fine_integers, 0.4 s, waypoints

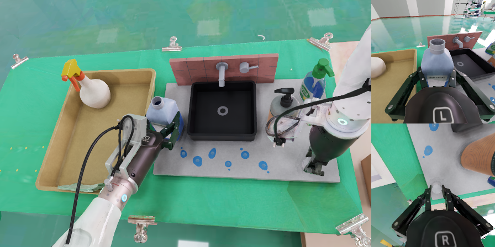R 361 -163 52, 1 0 -100, 97 -24 0, 32. L 466 202 102, 92 -18 -35, -19 -98 0, 61. Camera 142 -2 700, 43 22 -88, 11 -98 -19
36076,-16310,5231,24675,19389,57,3224,46633,20202,10210,24820,-2410,17193,6097

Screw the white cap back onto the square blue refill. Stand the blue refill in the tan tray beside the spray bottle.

39770,-13738,15354,23659,20599,1137,0,48685,17984,17760,23882,-3708,18120,2130
